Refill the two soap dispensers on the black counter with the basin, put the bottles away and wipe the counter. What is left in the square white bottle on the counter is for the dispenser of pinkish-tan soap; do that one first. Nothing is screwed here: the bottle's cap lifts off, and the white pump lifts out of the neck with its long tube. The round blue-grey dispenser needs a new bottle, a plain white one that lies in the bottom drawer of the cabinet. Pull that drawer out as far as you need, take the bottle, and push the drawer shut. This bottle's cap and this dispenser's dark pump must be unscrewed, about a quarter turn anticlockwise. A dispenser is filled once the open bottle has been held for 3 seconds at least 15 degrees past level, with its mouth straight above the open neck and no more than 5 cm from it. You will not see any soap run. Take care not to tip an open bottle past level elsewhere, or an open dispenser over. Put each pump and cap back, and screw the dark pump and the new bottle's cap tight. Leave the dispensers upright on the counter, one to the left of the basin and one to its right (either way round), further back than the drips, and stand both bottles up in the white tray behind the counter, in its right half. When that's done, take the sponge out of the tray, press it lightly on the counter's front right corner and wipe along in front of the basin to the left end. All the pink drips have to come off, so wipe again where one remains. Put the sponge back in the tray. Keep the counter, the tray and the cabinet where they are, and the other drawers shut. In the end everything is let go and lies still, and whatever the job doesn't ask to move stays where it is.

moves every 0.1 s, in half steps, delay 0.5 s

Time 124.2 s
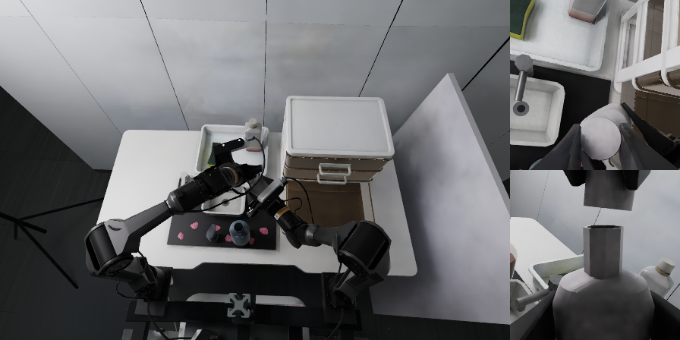C563 R491708346440511579571460559060 L483692345523583551594468510026

R492532462526474464490 L502492500502500494490
R492532462526474466490 L502494500
R492532462526474466490
R492532462526474466490
R494532462526474466490
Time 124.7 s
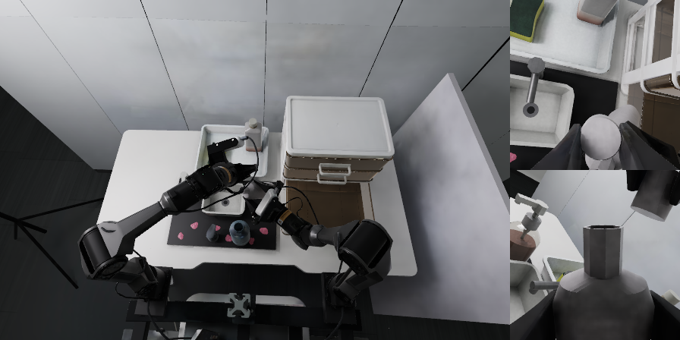C563 R489710340429510570549436559060 L480692345523583552594468510026

R494532464524474466490
R496532466522476469490
R500530472516482473490
R502528476513486477490
R503528480511486479490
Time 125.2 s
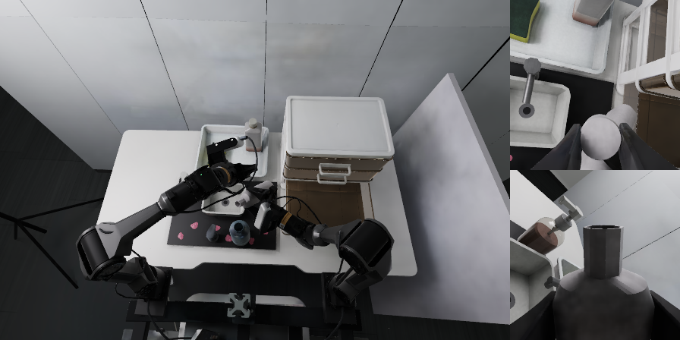C563 R486712333420512558524417550060 L480691345525582552593466510026

R503528480511486479490
R505528484507490482490
R503524484507490482490
R505524486509492483490
R505522490505494486490
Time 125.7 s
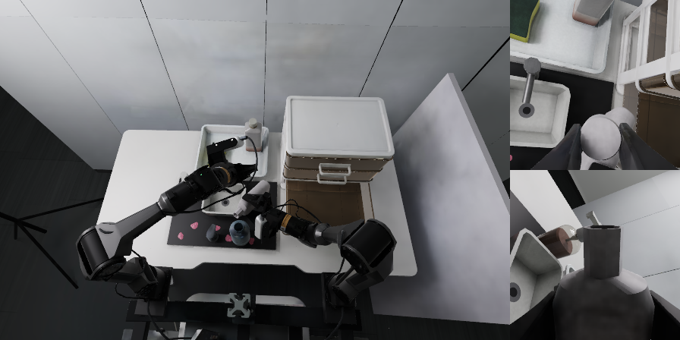C563 R483713328414515548505407537060 L480691345525582552593466510026

R506520494501496490490
R508520496497498492490
R508518497496500494490
R508516499496500494490
R508516499496502494490
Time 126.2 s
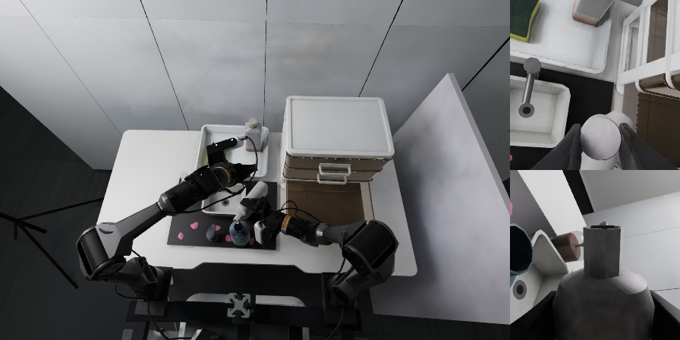C563 R483715325412519543494405530060 L480691345525582552593466510026

R506516498496502494490
R504512498
R504508498
R502504498
hold
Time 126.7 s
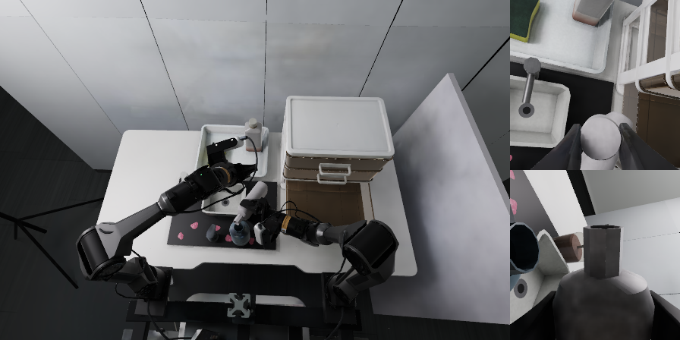C563 R483716325411520542492404528060 L480691345525582552593466510026

hold
hold
hold
R500496502508500496490
R502494504515500491490
